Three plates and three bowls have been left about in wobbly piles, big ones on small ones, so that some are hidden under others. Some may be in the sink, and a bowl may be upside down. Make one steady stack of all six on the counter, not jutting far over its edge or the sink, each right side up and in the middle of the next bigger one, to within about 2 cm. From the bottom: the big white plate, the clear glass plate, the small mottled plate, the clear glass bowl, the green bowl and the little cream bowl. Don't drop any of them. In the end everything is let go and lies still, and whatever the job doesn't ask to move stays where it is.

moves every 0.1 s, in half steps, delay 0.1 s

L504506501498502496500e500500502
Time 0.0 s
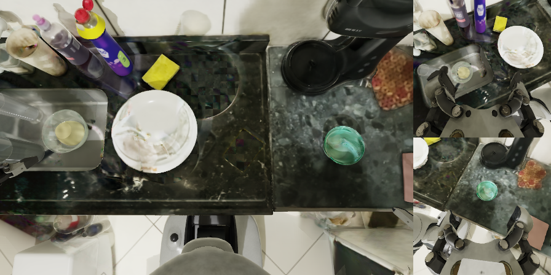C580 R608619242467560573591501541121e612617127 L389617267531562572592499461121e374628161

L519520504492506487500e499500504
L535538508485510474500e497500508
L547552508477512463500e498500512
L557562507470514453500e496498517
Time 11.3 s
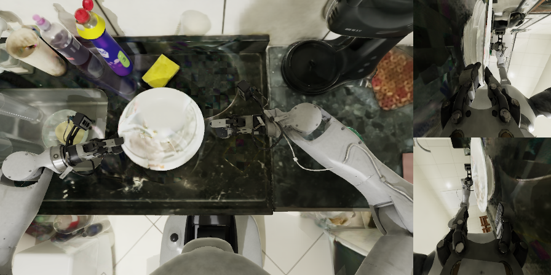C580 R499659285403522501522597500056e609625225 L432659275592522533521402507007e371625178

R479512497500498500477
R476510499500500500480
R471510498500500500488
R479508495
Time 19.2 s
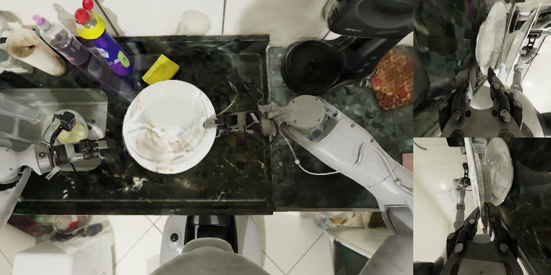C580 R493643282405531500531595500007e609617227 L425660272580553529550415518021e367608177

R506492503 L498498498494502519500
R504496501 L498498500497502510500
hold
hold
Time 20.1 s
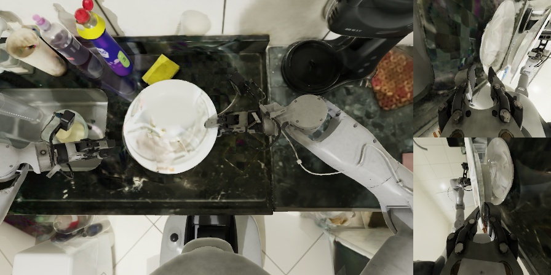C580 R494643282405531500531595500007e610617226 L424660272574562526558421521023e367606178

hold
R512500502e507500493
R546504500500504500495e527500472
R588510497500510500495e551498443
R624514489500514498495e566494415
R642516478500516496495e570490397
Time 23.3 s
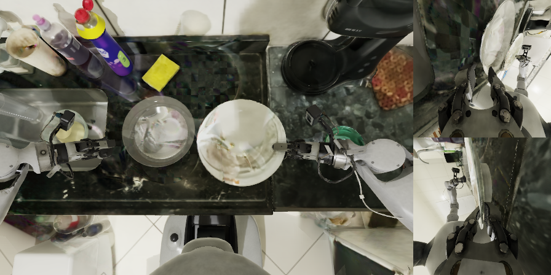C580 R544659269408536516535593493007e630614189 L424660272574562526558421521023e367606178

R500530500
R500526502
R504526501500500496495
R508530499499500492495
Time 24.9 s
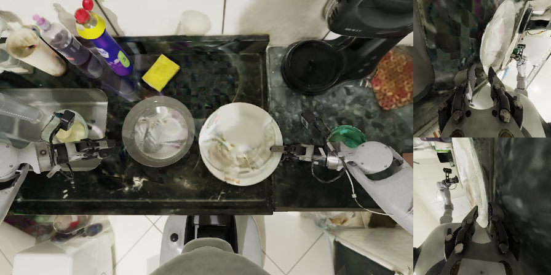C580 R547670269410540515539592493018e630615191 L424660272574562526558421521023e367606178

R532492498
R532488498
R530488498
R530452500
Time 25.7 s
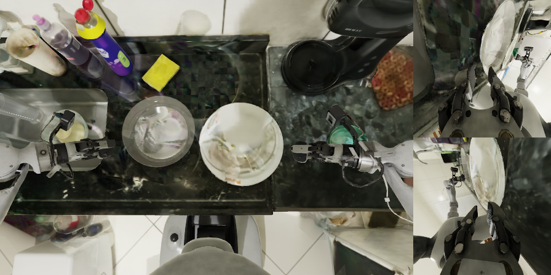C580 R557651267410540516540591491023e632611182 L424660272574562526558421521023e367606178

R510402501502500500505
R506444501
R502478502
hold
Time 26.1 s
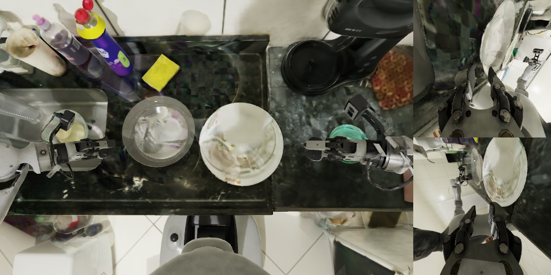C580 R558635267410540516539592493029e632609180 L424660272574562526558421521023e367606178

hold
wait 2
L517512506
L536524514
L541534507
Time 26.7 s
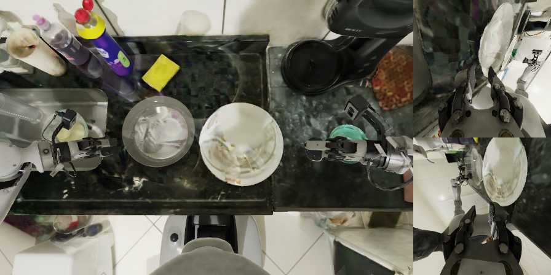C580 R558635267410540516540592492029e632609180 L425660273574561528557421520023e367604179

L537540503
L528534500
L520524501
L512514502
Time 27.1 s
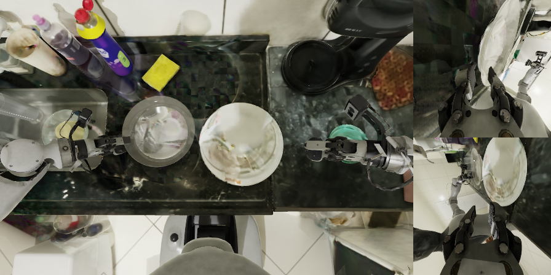C580 R558635267410540516540591492029e632609180 L433667275574562527558421520023e370589191

L508508501
L504504501500500500476
L502500502500500498476
L502498502500500498487
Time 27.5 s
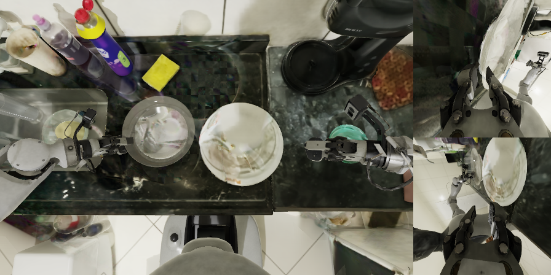C580 R558635267410540516540591492029e632609180 L435668275574562526558421521009e370588193

hold
L498494500
L498488500
L504472500
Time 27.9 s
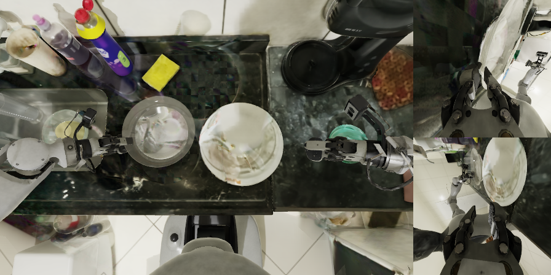C580 R558635267410540516540591492029e632609180 L435668275574562526558421521004e370588193

L512458499
L550440496
L582432492
L579438490
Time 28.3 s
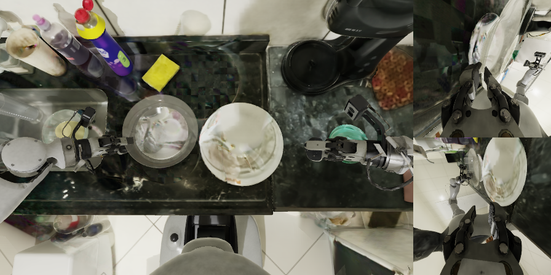C580 R558635267410540516540591492029e632609180 L440661274573563526559422523004e370588190

L558450495
L528472498
L512484500
L502492504
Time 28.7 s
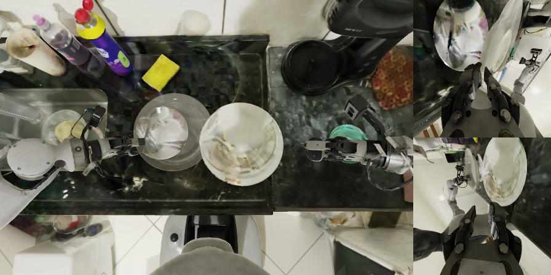C580 R558635267410540516540591492029e632609180 L450654273574562526558422521004e370587190

L502494502
L502494502
L502492504
L502494502
L502496502
hold
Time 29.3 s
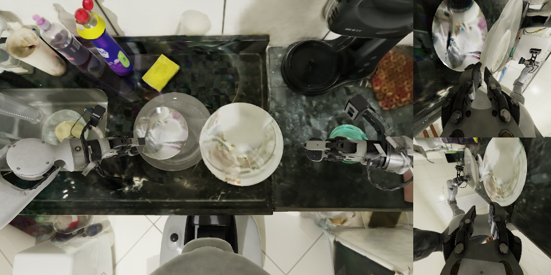C580 R558635267410540516540591492029e632609180 L450653273574562526558421521004e370587190

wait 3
L506496503500500502496e502496504
L522488513503500506496e509480521
L551478522503502508496e520462544
L585474522503508508496e533454566
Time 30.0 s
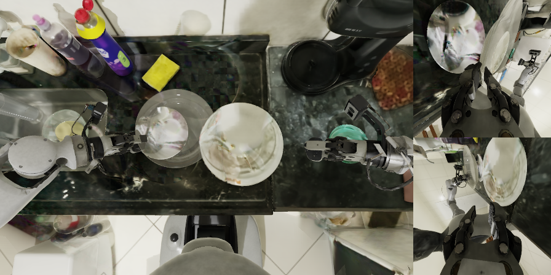C580 R558635267410540516540591492029e632609180 L453651275573563528559422520004e372584193

L620478511503514506496e545458585
L646484492499516504496e554468594
L659492470496520500496e558482595
L656494454495522495496e557496588
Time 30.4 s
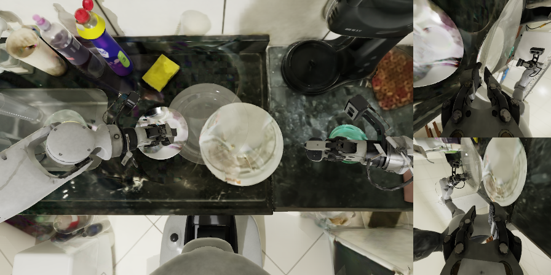C580 R558635267410540516540591492029e632609180 L478646277573565523563424515004e381576209

L627498452493516495496e549506568
L578500464496510497496e532508542
L532500484498506498496e512504517
L506500499
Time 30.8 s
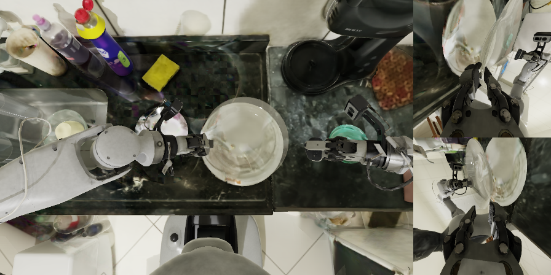C580 R558635267410540516540591492029e632609180 L500645269577563513562422511004e389576221

hold
hold
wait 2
L502516500
L504532500
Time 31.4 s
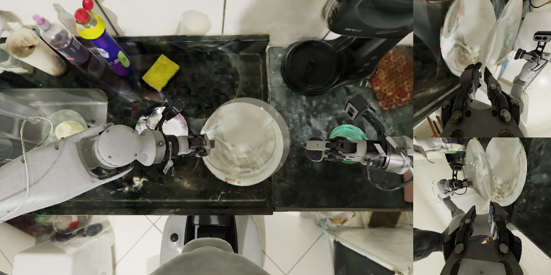C580 R558635267410540516540591492029e632609180 L501645270577563512562422511004e389576222

L502556498
L498572500
L498550498
L498534498
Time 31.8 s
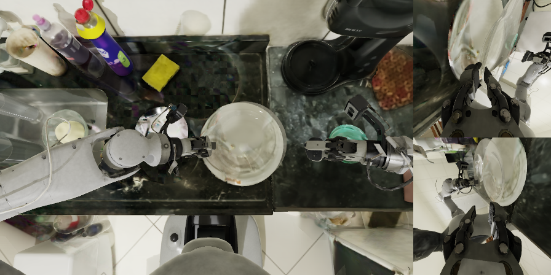C580 R558635267410540516540591492029e632609180 L501655269577563512562422511004e391580226

L500534502
L498536500
L498528498
L498518500
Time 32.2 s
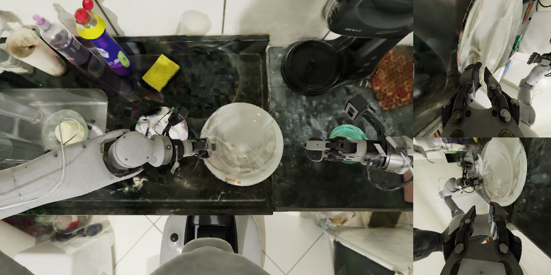C580 R558635267410540516540591492029e632609180 L501661269577563512562422511004e392583227

L498516500
L498510500502500500514
L498506498502500500510
L498506498500500500506
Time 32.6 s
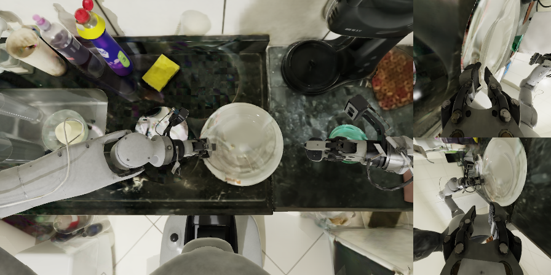C580 R558635267410540516540591492029e632609180 L502663270577562513561422511009e393584228

L498508496
L487500496
L477490495
L469474494
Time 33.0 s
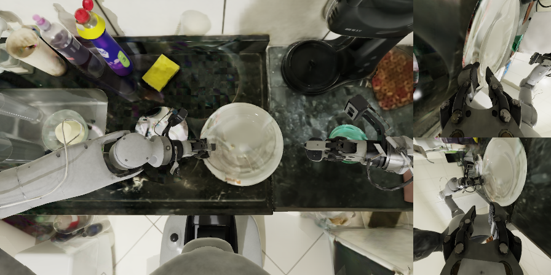C580 R558635267410540516540591492029e632609180 L500663269577562513561422511012e391583227

L463466493
L469434494
L477406495
L490424499
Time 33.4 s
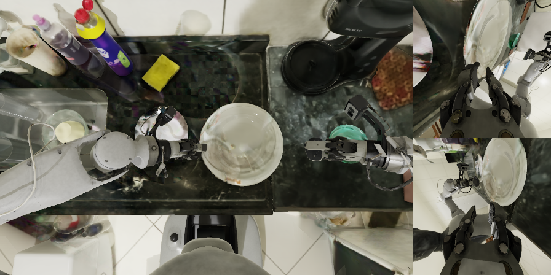C580 R558635267410540516540591492029e632609180 L494652268577563512562422512012e386580220

L496460500
L498490496
hold
L500504498
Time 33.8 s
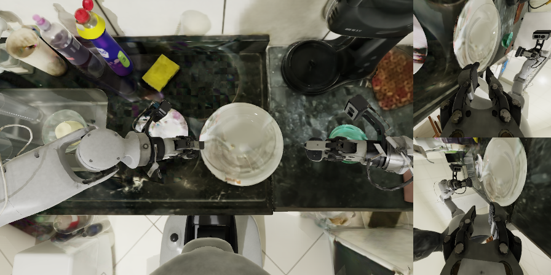C580 R558635267410540516540591492029e632609180 L493644268577562513561422510012e384578215

L500504498
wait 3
L485500510500498498500e493506493
L442500537503492494500e472520471
L382506569506484487500e451540444
L328526572506480487500e439556419
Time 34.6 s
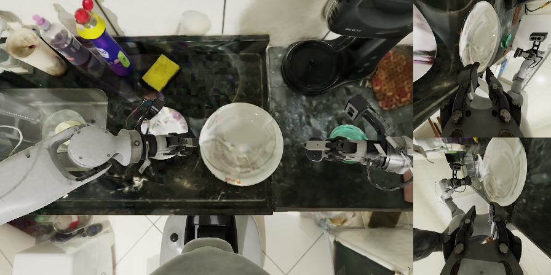C580 R558635267410540516540591492029e632609180 L485644272579559516558419510012e380581211

L291554550505480489500e441568403
L282578513501480494500e451572395
L299596475498482498500e465568398
L343590453494488501500e479554416
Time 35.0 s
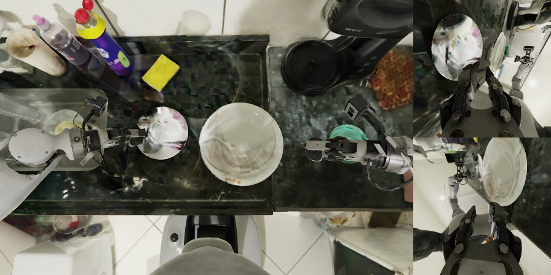C580 R558635267410540516540591492029e632609180 L445656278580553526552415514012e370593193

L403560464494492501500e491534447
L462524487e498512480
L492504499
hold
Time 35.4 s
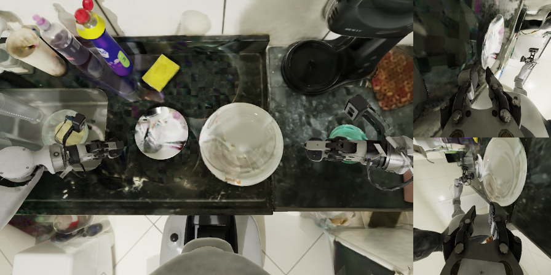C580 R558635267410540516540591492029e632609180 L428666272579554528551416519012e367600183

hold
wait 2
L515512508500500500507
L532524514500500500507
L544534513498502502508
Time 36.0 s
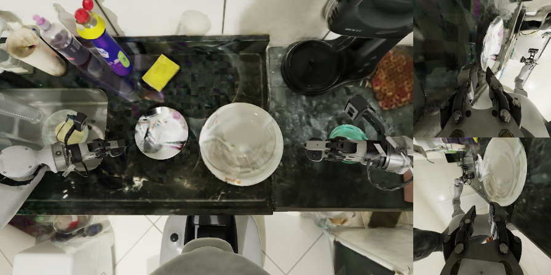C580 R558635267410540516540591492029e632609180 L430667274579554529551416518015e368599186

L550538514498502500505
L541530509
L527526503
L515516504
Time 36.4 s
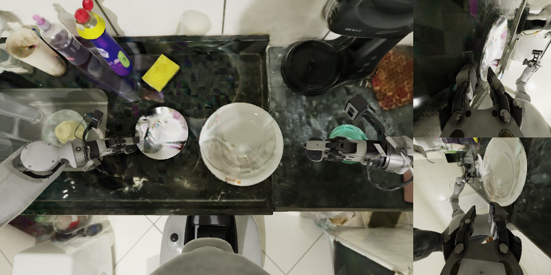C580 R558635267410540516540591492029e632609180 L439673277579554528551416518019e370596195

L512510502
L504506503500498500480
L502504502500498500480
L502502500500500500490
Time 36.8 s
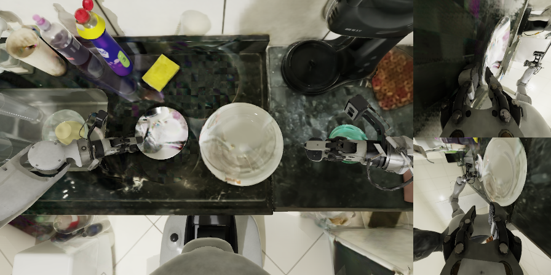C580 R558635267410540516540591492029e632609180 L441675277579554529551416518007e371595198

L500504498
L500496498
L500490498
L500472498
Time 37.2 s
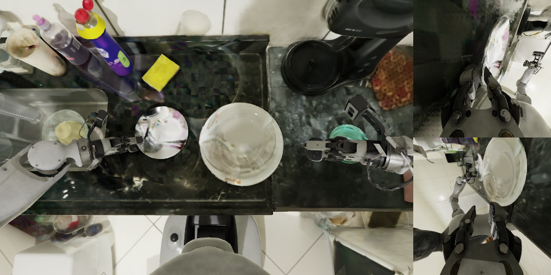C580 R558635267410540516540591492029e632609180 L441674277579554529551416518005e370595197

L502456500
L502418504
L503388506
L505384509506500497497
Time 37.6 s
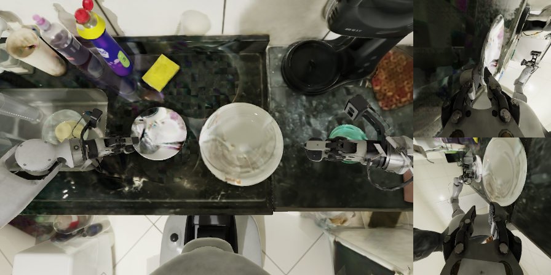C580 R558635267410540516540591492029e632609180 L440668276578556527552417521004e369595192

L505402507506500497497
L505438505
L505464505
L502484502
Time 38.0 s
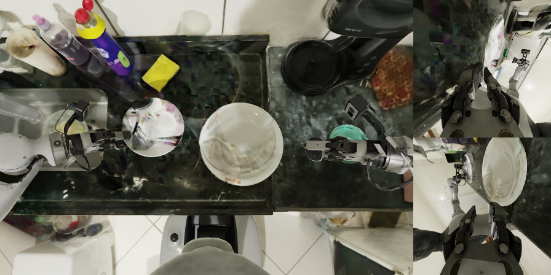C580 R558635267410540516540591492029e632609180 L441650277579555528551416519004e368597186

L502488502
L502492502
L502492502
L502492502
L502492502
L502494502
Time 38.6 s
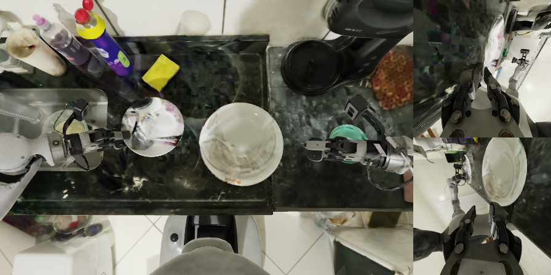C580 R558635267410540516540591492029e632609180 L441648277579555528551416519004e368597185

L502496500
hold
hold
hold
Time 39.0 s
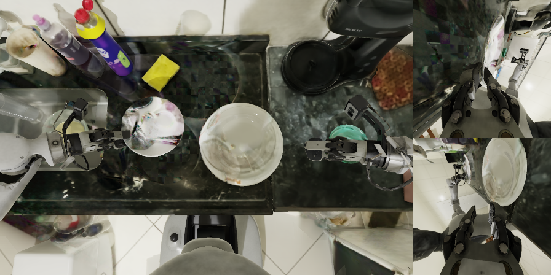C580 R558635267410540516540591492029e632609180 L441648277579554529551416519004e368597185

hold
L508498503502502502497e501494508
L536492512504504501497e505480528
L573488519504508503497e515462555
L609490519504512503497e526448577
L636492511504514503497e540442594
